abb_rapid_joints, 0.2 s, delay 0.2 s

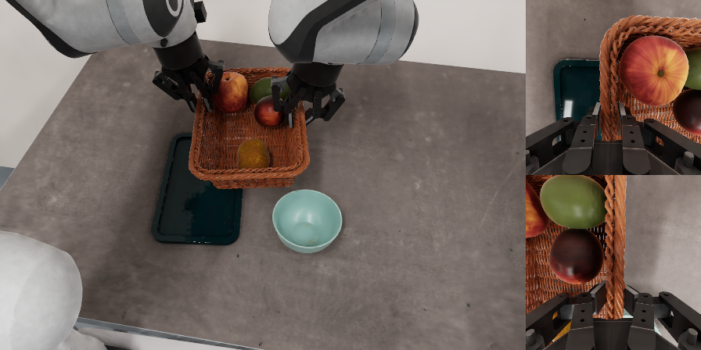R joints 18 16 15 -126 14 144 -32, 464 33 149, -5 21 -98, 15 -96 -22, 12. L joints 0 4 -8 -141 -20 147 -45, 482 214 145, 3 -21 -98, 15 -97 21, 17. Camera -113 -1 713, 61 10 -78, 17 -99 0
T_ROB_R: MoveAbsJ [18.3,15.6,15.1,-125.6,13.8,143.9,-32.3], vmax, fine, tool0;
T_ROB_R: g_MoveTo 12.4;
T_ROB_L: MoveAbsJ [-0.1,4.4,-7.7,-141.2,-20.2,147.0,-45.0], vmax, fine, tool0;
T_ROB_L: g_MoveTo 17.5;

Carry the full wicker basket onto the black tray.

T_ROB_R: MoveAbsJ [23.4,15.6,16.3,-126.4,11.3,146.9,-23.4], vmax, fine, tool0;
T_ROB_R: g_MoveTo 0.1;
T_ROB_L: MoveAbsJ [2.7,-0.3,-5.1,-146.1,-21.3,145.8,-37.6], vmax, fine, tool0;
T_ROB_L: g_MoveTo 0.1;
